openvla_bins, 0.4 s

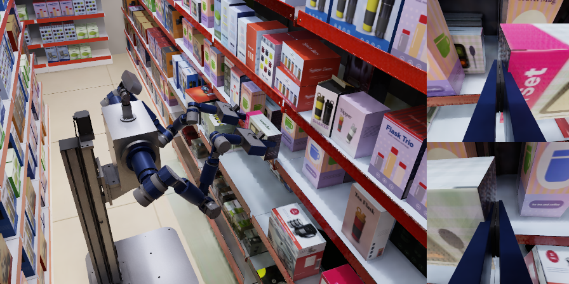R 268 9 1697, 85 9 51, 39 54 -74, 0. L 179 -121 1885, 90 17 39, 26 52 -81, 0. Base. Camera 1442, 0 -83 -56

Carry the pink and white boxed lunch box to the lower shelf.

113 132 131 128 126 127 0 111 132 130 128 126 126 0 128 128 128
